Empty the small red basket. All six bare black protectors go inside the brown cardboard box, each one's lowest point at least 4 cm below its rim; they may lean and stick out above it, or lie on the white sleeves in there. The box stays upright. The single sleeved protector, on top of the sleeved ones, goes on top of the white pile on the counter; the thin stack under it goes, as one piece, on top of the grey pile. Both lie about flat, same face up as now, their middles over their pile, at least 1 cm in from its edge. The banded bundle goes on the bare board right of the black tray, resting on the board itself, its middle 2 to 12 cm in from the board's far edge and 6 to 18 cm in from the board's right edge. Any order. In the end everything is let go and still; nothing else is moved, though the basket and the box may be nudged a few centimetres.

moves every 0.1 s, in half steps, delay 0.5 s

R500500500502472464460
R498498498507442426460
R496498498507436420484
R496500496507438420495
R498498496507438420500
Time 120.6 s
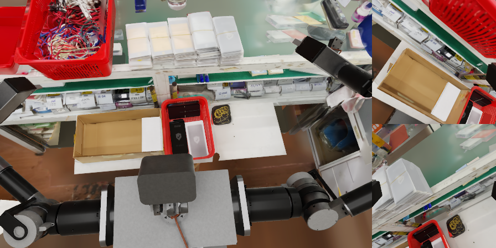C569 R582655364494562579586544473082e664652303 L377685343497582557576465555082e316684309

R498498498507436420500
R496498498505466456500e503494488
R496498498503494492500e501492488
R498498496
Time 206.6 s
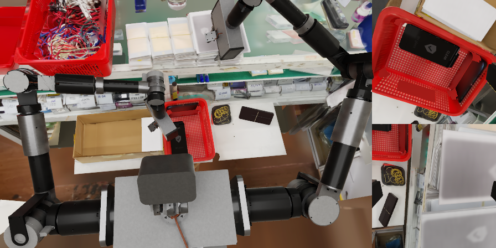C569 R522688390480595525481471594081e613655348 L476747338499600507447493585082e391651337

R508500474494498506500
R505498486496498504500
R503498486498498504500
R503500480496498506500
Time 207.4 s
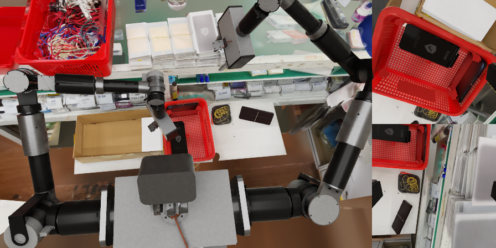C569 R524688380472594517479477595081e621658347 L476747338499600507447493585082e391651337

R503498488
R503500488498498502500
R503500490
R503500492498498502500
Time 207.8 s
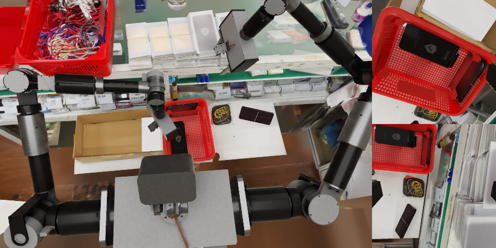C569 R525688376468594514478478595081e624660346 L476747338499600507447493585082e391651337

R503500492
R503500492498500502500
R503498492
R502500494
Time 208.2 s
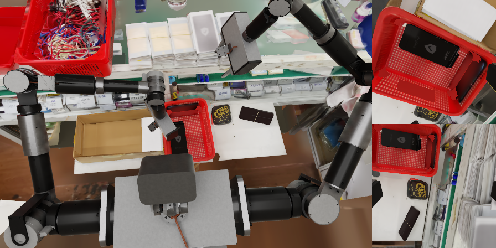C569 R526688373467594511477480595081e626661346 L476747338499600507447493585082e391651337

R500500496500498502500
R500500496
R502500496
R500500494498500502500
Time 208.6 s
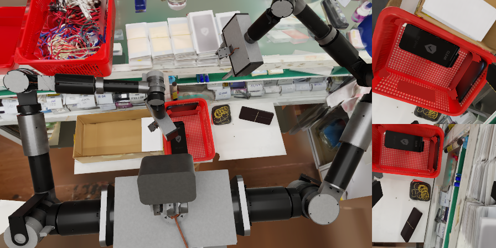C569 R526688372465593510477481595081e627661345 L476747338499600507447493585082e391651337

R500500494
R502500496
R502500496
R500500496498498502500
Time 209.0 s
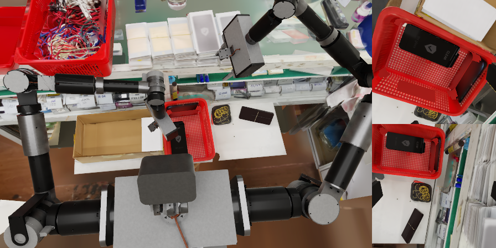C569 R527688371464593509476481595081e628662345 L476747338499600507447493585082e391651337

R500498496
R500500496
R500500494
hold
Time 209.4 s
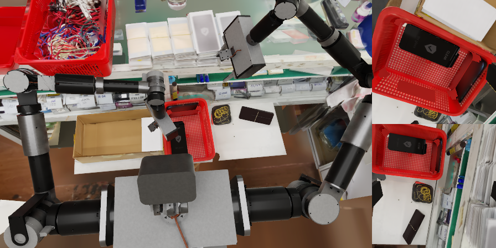C569 R527688370464593509476482595081e629662345 L476747338499600507447493585082e391651337

hold
hold
hold
R498508502498498502500e502508502
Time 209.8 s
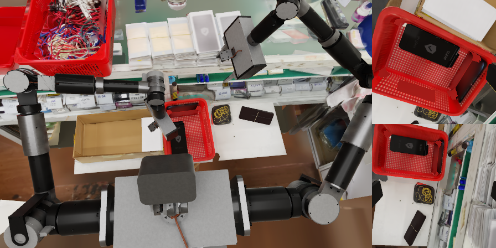C569 R527688369463593507476483595081e629663345 L476747338499600507447493585082e391651337

R494536506496496504500e505526508
R487572507494494504500e509550515
R484606505488490505500e511574519
R478634497483486509500e517594519
R477658482483486511500e521612513
R476674464481484513500e524626506
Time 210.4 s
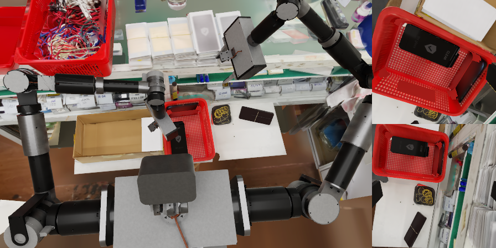C569 R526689368461592506475483595081e630665345 L476747338499600507447493585082e391651337

R474682442477484515500e524636496
R475682418477484516500e525640482
R477674394477484518500e528638468
R478658374475488520500e529634454
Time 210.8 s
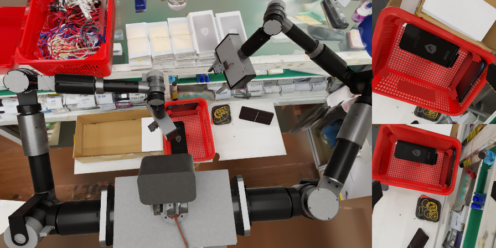C569 R522714368456590495468490594081e633681349 L476747338499600507447493585082e391651337

R481638360475490520500e530626442
R484614355477492520500e528612434
R486590355479494521500e527596430
R489566363481494521500e525582429
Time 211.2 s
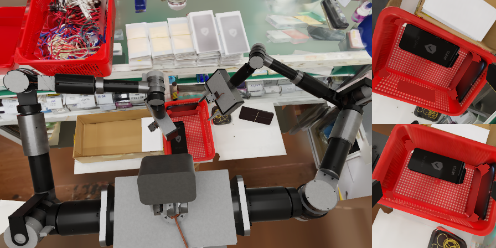C569 R515752354447581476457499590081e638710346 L476747338499600507447493585082e391651337

R490544379483496517500e520566435
R493528399485500513500e518548445
R495516425489500511500e515532457
R499510458494500506500e508518474
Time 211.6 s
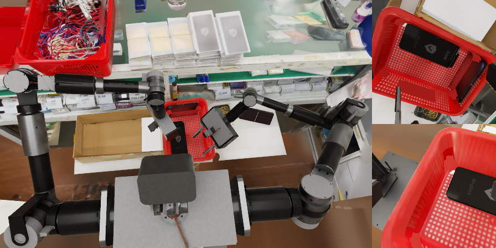C569 R510779325436566459450505587081e644735335 L476747338499600507447493585082e391651337

R501504484e503506490
hold
hold
hold
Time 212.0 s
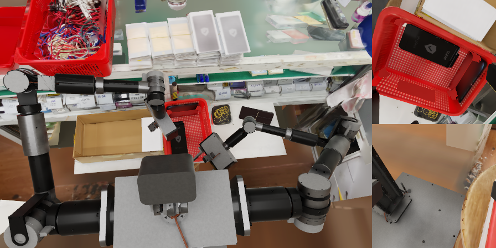C569 R508788301430552451448509585081e648748322 L476747338499600507447493585082e391651337

hold
R498516500e498504498
R498548500e494510496
R498554498e494512494
R500528498e496506496
R500506498
hold
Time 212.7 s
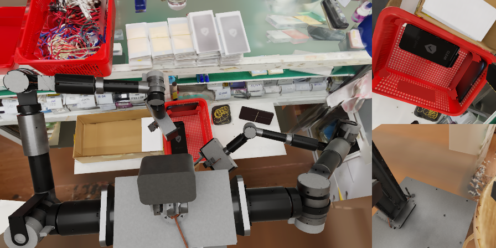C569 R508789298429550450448509585081e649750319 L476747338499600507447493585082e391651337

hold
hold
L511518513498498498500e507516509
L541570543490494493500e524560532
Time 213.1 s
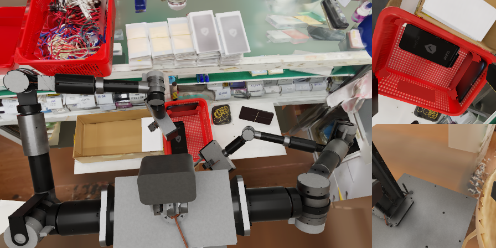C569 R508797298429550451448509585081e648751319 L476747338499600507447493585082e391652337

L565636573485490489500e545614549
L571688585483486489500e557650552
L559708574484488493500e562660538
L539690551490492495500e553640520
L520626525496494498500e534590506
L506550504e514536501
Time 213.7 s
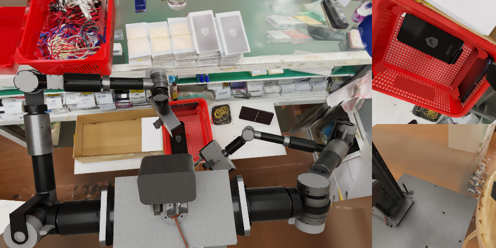C569 R508797298429550451448509585081e648751319 L482758345503600503445499583082e394660341

L502508498
hold
hold
hold
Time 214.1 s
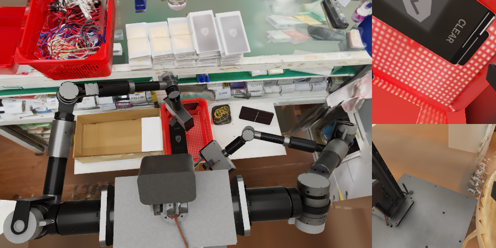C569 R508797298429550451448509585081e648751319 L493797360509600495439509578082e405688348

L503530510e508524501
L506584528e522564497
L504594526e524570496
L501548508e512536497
L500510498
hold
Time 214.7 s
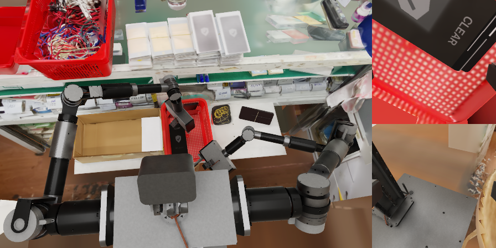C569 R508797298429550451448509585081e648751319 L494801361509599495438509578082e407694348

hold
hold
hold
L500502500
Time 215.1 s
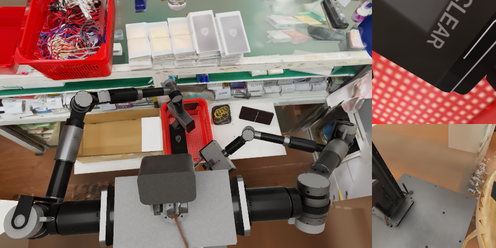C569 R508797298429550451448509585081e648751319 L495815365508600495438509578082e410703347

L500504502
hold
L500504500
L500504500
hold
L500504498
L500506498e498516500
L500500500
L500500500
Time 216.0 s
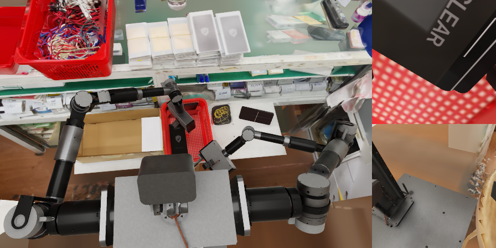C569 R508797298429550451448509585081e648751319 L495815365509599495438509578082e410703347

L498500500
L498498500
L498496500
hold
hold
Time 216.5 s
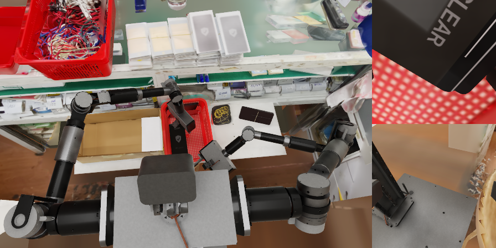C569 R508797298429550451448509585081e648751319 L495815365509599495438509578082e409705347

hold
L503502482e502496500
L508502446e502490500
L506500440e502490500
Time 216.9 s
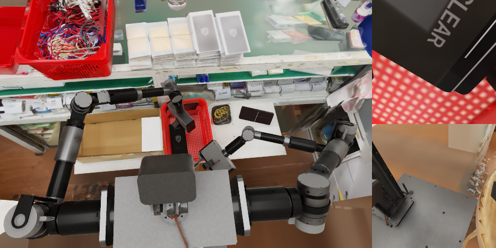C569 R508797298429550451448509585081e648751319 L495815365509599495438509578082e409705348

L502498472e500496500
L500500496
hold
hold
hold
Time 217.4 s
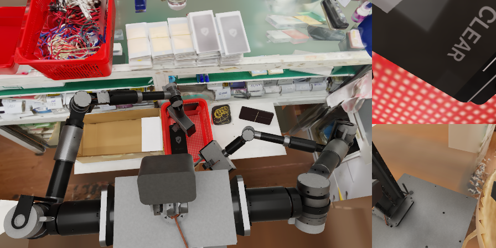C569 R508797298429550451448509585081e648751319 L495815358509599495438509578082e409703348

R500500504 L500500498
R500500504 L500500496
hold
R500500502 L500500496
R500500504 L500500496
R500500506e499488512 L502500496
R500500506e499486514 L502500494
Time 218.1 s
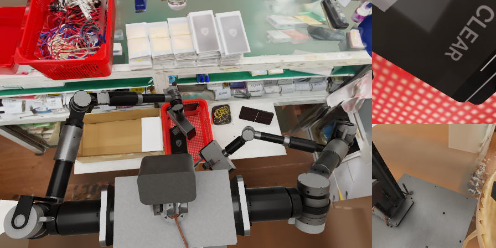C569 R508797298429550451448509585081e648751319 L496815356509600495438509578082e409703348

L500500496e494514500
R500500504 L500500496e494516500
R500500504 L502500494
R500500504 L500500494
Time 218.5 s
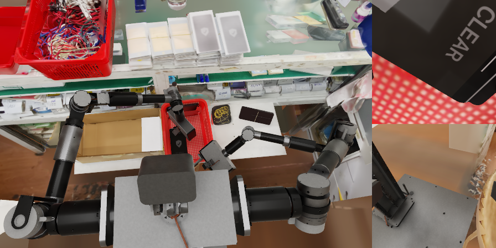C569 R508797298429550450447510585081e648751319 L496815355509600495438509578082e409703348

R498500506 L500500494
R500500506
R500500500 L500500500
hold
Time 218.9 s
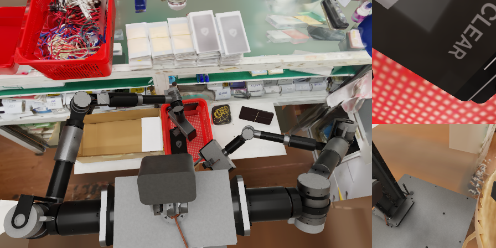C569 R508797298429550450447509584081e648750320 L496815354509599495438509578082e408704348

hold
hold
R500500504 L500500498
R500500506 L500500496
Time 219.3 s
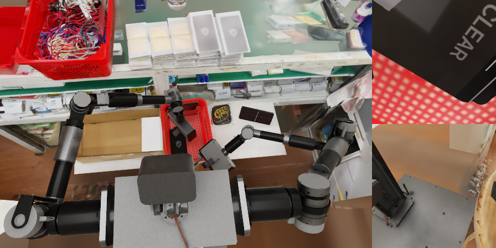C569 R508796299429550450447509584081e648750321 L496815354509600496438509578082e408704348

hold
L500500496
R500500500 L500500500
L500500500
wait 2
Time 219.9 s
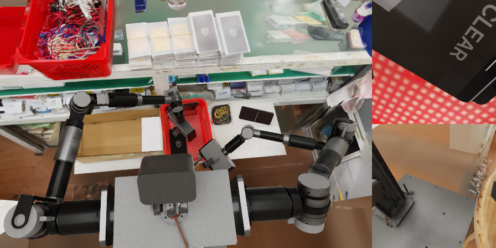C569 R508796299429550449447510584081e648750321 L496815354509600496438509578082e408704348

L500500494
L501500490
L505496492
L504494494500502500500
L514496497500510500500
L522496497500514498500
L526498498500516498500
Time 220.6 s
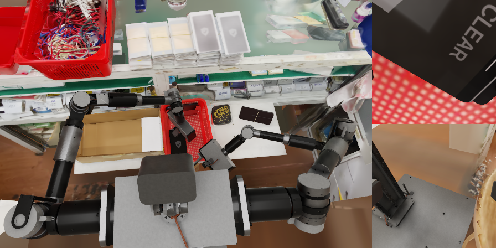C569 R508796299429550449447510584081e648750321 L495815354509600496438508578083e408704348

L528500498502518500500
L516502507502510500500e510520497
L503502520e494524500
L501502514
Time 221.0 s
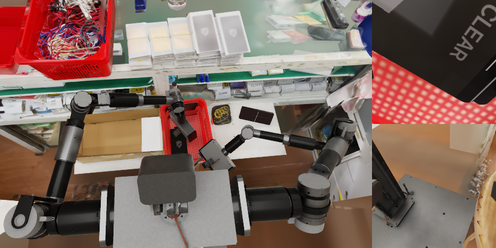C569 R508796298429550449447510584081e648750321 L497814354509600497443508582083e410704347

L498478506500488500500
L496452506500476502500
L494460504500472502500
L490480501500468502500
